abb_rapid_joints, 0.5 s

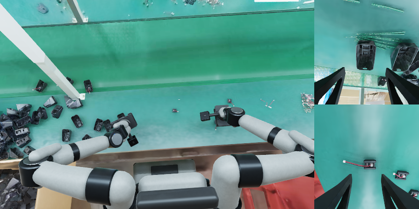R joints -48 78 -75 -121 -7 34 -51, 323 -280 53, -2 -1 -100, 100 1 -2, 45. L joints -63 67 -101 -126 -69 17 -56, 339 206 74, 44 20 -87, -43 90 -1, 65. Camera 39 36 1120, 34 0 -94, -5 -100 -1
T_ROB_R: MoveAbsJ [-48.4,77.5,-74.9,-121.3,-7.0,34.5,-51.2], vmax, fine, tool0;
T_ROB_R: g_MoveTo 45.4;
T_ROB_L: MoveAbsJ [-62.9,67.4,-101.1,-125.7,-69.3,16.8,-56.2], vmax, fine, tool0;
T_ROB_L: g_MoveTo 65.1;

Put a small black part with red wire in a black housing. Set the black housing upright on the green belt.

T_ROB_R: MoveAbsJ [-47.2,76.7,-74.5,-120.0,-7.4,33.4,-49.8], vmax, fine, tool0;
T_ROB_R: g_MoveTo 45.1;
T_ROB_L: MoveAbsJ [-62.6,66.5,-102.8,-124.6,-73.1,18.2,-55.6], vmax, fine, tool0;
T_ROB_L: g_MoveTo 61.7;
